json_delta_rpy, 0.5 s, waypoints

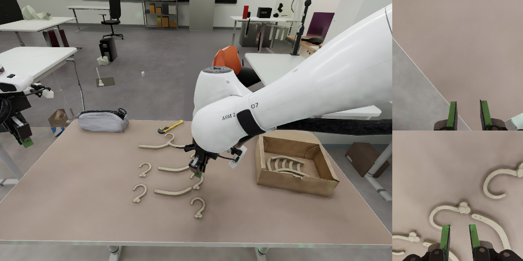R 356 -25 82, -1 7 -100, -87 49 4, 21. L 374 506 182, 0 0 -100, -51 -86 0, 29. Camera -75 4 577, 80 -2 -60, 0 -100 3

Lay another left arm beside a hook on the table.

{"right": {"position": {"x": 23.2, "y": -58.4, "z": 24.3}, "rotation": {"roll": -3.0, "pitch": 0.0, "yaw": 28.2}}, "left": {"position": {"x": 0.1, "y": 0.1, "z": 0.0}, "grip": 0.35}}
